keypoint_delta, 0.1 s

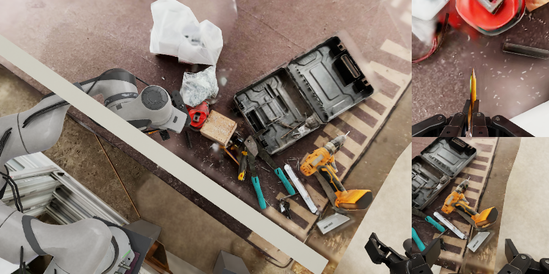R 453 869 -116, 17 88 45, 93 1 -37, 88. L -164 1212 241, -8 100 -4, 40 0 -92, 7. Camera 1257, 0 99 17, 100 0 0

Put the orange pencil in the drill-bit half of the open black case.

R500500500496500502504500498 L497489494495500503501500492
